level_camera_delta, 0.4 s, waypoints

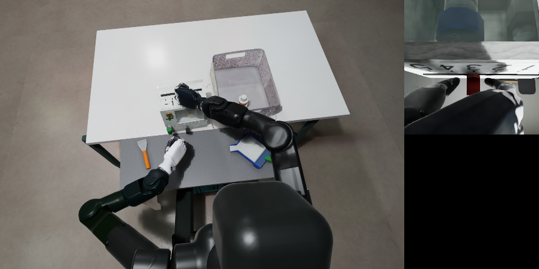R -87 812 561, -13 58 80, -99 1 -16, 36, tips -15 78 174, -17 137 183, -23 96 122, -42 99 120, -60 102 115. L -139 908 378, -32 45 83, 90 -14 42, 33, tips -4 96 169, -6 147 179, 4 105 117, 24 109 118, 42 111 116. Camera 1043, -2 91 40, 100 2 0

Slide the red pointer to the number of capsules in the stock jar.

R511466468501500501507t500501500 L500500500500500500507t500500500i500500500
